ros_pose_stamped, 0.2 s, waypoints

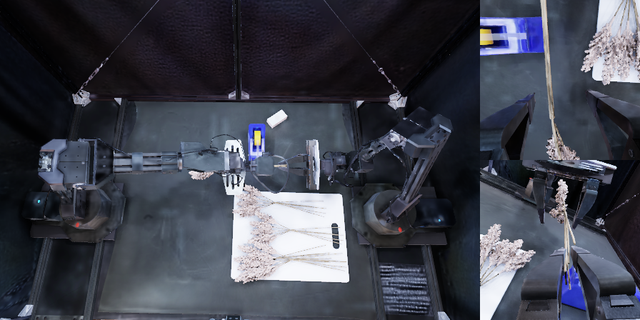R 126 -136 124, -6 100 5, 90 3 44, 4. L 114 -3 111, 22 -20 -95, -98 -3 -22, 55. Camera -168 -18 971, 34 1 -94, 2 -100 0
right_pose: {position: {x: 0.1259, y: -0.1363, z: 0.1241}, orientation: {x: -0.348, y: -0.597, z: -0.602, w: 0.401}}
right_gripper: {position: 0.0043}
left_pose: {position: {x: 0.1138, y: -0.0033, z: 0.1110}, orientation: {x: -0.702, y: 0.696, z: -0.150, w: 0.007}}
left_gripper: {position: 0.0545}

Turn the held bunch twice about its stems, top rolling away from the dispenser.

right_pose: {position: {x: 0.1279, y: -0.1381, z: 0.1252}, orientation: {x: -0.097, y: -0.685, z: -0.709, w: 0.138}}
right_gripper: {position: 0.0000}
left_pose: {position: {x: 0.1167, y: -0.0072, z: 0.1213}, orientation: {x: -0.721, y: 0.683, z: -0.097, w: -0.070}}
left_gripper: {position: 0.0549}
